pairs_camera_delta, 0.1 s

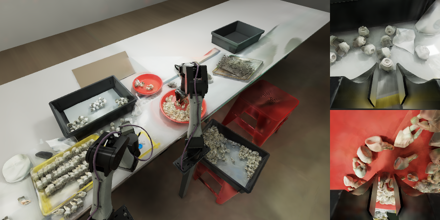R 97 -61 1132, 0 66 75, 58 61 -54, 28. L -224 129 968, -43 -58 69, 90 -33 28, 32. Camera 837, 0 -65 -76

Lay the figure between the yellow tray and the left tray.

R: position x=+0 y=+0 z=+0 rotation rx=+0.0 ry=+0.0 rz=+0.0 grip=-1 | L: position x=+0 y=+4 z=+4 rotation rx=-0.5 ry=-0.2 rz=+0.1 grip=-1
